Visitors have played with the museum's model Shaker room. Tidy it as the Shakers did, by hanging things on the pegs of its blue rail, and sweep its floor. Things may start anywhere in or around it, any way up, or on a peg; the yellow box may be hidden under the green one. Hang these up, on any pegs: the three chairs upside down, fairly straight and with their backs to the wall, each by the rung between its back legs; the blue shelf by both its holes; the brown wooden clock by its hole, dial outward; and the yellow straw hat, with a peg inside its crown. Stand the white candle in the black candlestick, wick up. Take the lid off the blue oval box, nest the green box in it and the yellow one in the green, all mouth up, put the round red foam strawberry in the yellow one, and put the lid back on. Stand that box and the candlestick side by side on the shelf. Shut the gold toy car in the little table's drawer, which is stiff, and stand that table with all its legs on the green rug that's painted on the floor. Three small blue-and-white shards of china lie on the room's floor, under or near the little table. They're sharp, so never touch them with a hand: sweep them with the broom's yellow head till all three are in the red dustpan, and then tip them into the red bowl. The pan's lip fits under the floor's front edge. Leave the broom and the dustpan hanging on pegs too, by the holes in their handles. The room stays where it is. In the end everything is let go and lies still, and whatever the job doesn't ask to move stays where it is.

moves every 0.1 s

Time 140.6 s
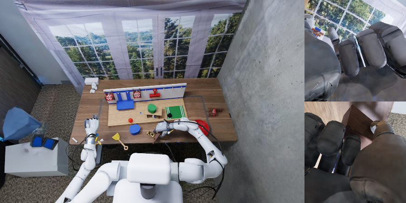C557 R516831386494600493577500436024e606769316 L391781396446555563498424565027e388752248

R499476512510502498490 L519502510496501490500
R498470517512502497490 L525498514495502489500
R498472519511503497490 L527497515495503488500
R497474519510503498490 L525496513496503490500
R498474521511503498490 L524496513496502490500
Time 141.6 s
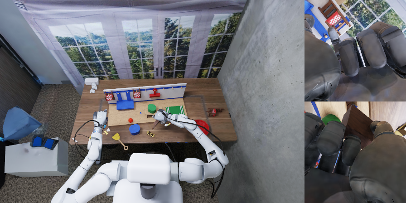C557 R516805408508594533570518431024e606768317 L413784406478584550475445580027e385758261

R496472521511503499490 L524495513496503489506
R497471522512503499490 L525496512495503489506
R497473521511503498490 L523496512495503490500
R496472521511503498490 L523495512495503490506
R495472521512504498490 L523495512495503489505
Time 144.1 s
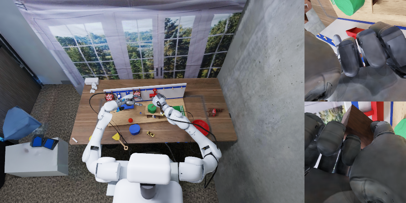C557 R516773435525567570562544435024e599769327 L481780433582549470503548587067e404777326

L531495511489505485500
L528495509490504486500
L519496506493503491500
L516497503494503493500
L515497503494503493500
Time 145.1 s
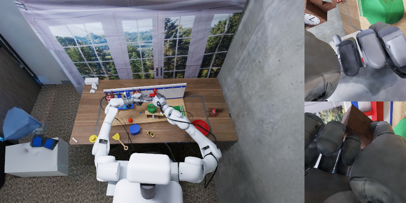C557 R516773435525567570562544435024e599769327 L497779436587517455526563573067e416778337

L509499499496502496500
L507501499496502497500
L506499499497501497500
L504499499
hold
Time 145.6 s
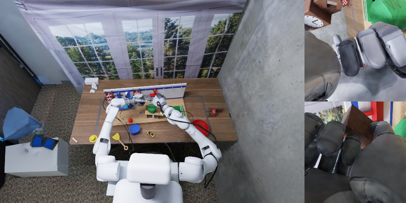C557 R516773434525567570562544435024e599769327 L499779435587511452530565570067e418777338

hold
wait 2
L507502495
L512504491500501499500
L514506489
L510505493
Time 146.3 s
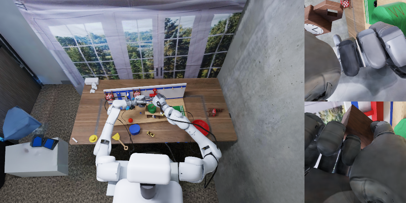C557 R516773434525567570562544435024e599769327 L503780432587510452531565570067e419779337

L508503494
L508501495
L508502495
L508502495
L506502496
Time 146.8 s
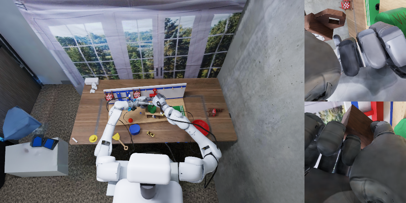C557 R516773434525567570562544435024e599769327 L506781430587510452531565570067e420780335

L504499499500501500479
L502497502500500500479
L501497502500500500460
L501497501501500500460
L501497501501500500460
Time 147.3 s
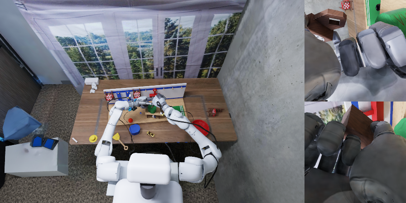C557 R516772434525567570562544435024e599769327 L507781431587510452531565569045e420780336

L501498500501500500460
L501498500501500500460
L501498500
L501497500
L501497500
L501498500
L501498500
L501498500
L501498500
L501498500
L500498500
L500498500
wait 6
R500501500500500500514
R500501500500500500513
R500501500500500500511
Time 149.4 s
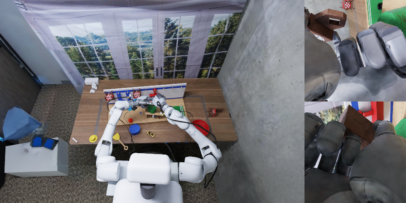C557 R516773435525567570562544435031e599769327 L507779431587511452531564570044e420780336

L499502500
L499503500
L500503500
L500503500
R501497500500500500510 L499503500
R502495500500500500510 L499503500
R501489495501500500505 L499503500
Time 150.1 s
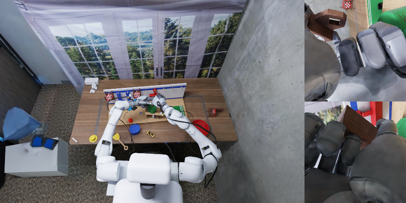C557 R516772434525568569562544435041e599769327 L507779431587511452531564570044e420780336

R499485490 L499503500
R496482486 L500503500
R495481485 L500503500
R496486491 L500503500
R497492498 L500503500
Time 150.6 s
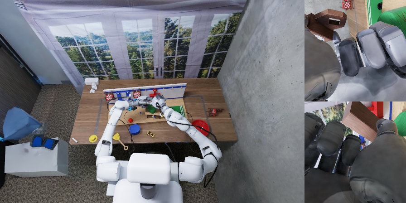C557 R514767428525567570562544435041e599769328 L507780431587511452531564570044e420780336

R500496501 L500502500
R500497501
R500497501 L500502500
R500497501 L500502500
R500497501 L500502500
R500497501 L500502500
R500498501
R500498500
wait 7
R509490494502502502500 L502502502504502502490
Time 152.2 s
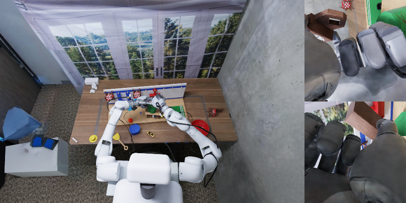C557 R514765428524567570561545435041e600769327 L507780431587511452531564571044e420780336

R518481488504503504500 L503503504508503505490
R529485490504505505500 L504502506510503507490
R536492495504507505500 L503501506511504508490
R535497498503507504500 L503502506511504507490
R535504501502506504500 L503502506510503506490
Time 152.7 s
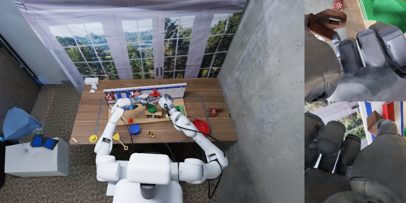C557 R528758425525564573551556434041e606769315 L510782433581530450529553579044e420777340

R536510505502507503500 L503502506510503507490
R539514507501508503500 L503502507511503507490
R523511504500504502500 L501500505507502504490
R525511504500504501500 L501501505506502504490
R531511506501505502500 L501502506509503506490
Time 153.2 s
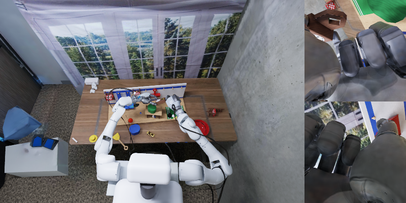C557 R542761427528562573542561432041e610769303 L511784435575544452529544585044e420775343

R538515507501507503500 L502501507511503507490
R524512504500504501500 L501500505506501504490
R524513503500504501500 L501500504506502504490
R530512505502505502500 L502502506509503506490
R537516506502506503500 L503501508511503507490
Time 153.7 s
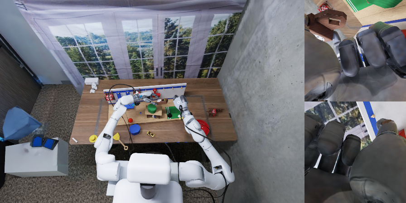C557 R556765430531561573533565432041e611769294 L513786437568558456530533590044e420773345

R523512502500504502500 L501500505507502504490
R524512502500504502500 L501500505506502504490
R530512504502504503500 L501502507509503506490
R538516505501506503500 L503501507511504507490
R524513502500504502500 L501500505506502504490
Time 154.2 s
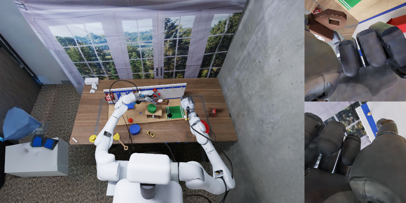C557 R570770431534560572525568431041e610770286 L515787439560570462532523592044e421770348

R523511502501504502500 L501500505506502504490
R530512503502504503500 L501502507509503506490
R538516503502505503500 L503501507511503507490
R524512501501504502500 L501499505507502504490
R524512501500504502500 L501499504506503504490
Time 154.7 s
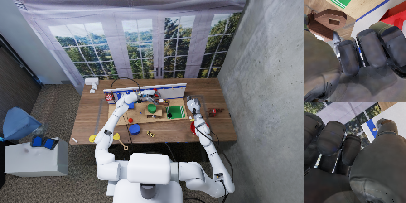C557 R583774433536559573518572433041e608772282 L516788441552580469535513593044e421768351

R529512502502504503500 L501501507509503506490
R536514503502505503500 L503501508511503507490
R536516502502505503500 L504502508513505508490
R536515502502506503500 L504503509514506509490
R523511500501504502500 L504502510515506510490
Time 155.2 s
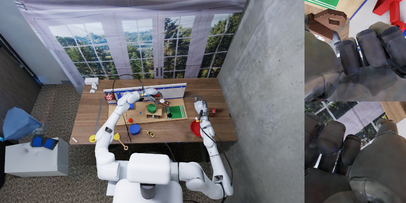C557 R598779434538557572509576435041e606773279 L518791445538591484542498591044e422764354

R508505499 L505502511515506510490
R501502500 L506502510515507510490
R500503500 L506502510515507510490
R500503500 L507501510515507510490
L507501510515507510490
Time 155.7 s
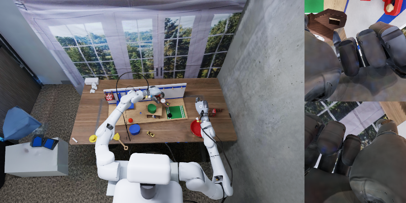C557 R599779433539557572508576435041e606774278 L520794450520598507555483582044e424759358

L507501510515507510490
L507501509515507510490
L507501509515508510490
L507501509515508510490
L506501510514508510490
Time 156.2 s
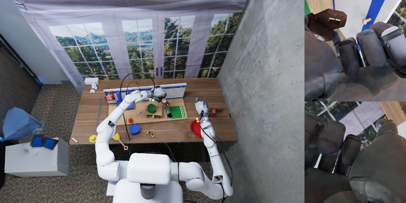C557 R599780433538557572508576435041e606774278 L523796455505594532569473568044e427754361

L506501510514508510490
L506501511514508511490
L507501510514508511490
L507501510514508511490
L507501509514508510490
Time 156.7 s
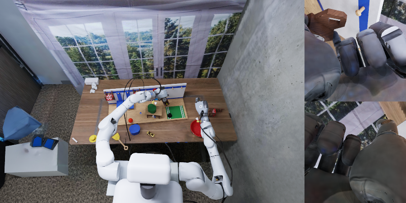C557 R599780433538557572508576435041e606774278 L526798460494583556582473550044e430750365

L506501510514509510490
L506501510513509511490
L505501511513508511490
L506500511514508511490
L505501510513508511490
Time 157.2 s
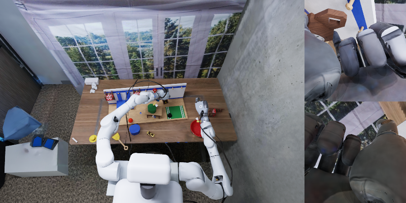C557 R599780433538557572508576435041e606774278 L528800466489564576593480530044e433746367

L505500509512508510490
L503498507508505507490
L502498506507504506490
L502498507508505506490
L502500507508505507490
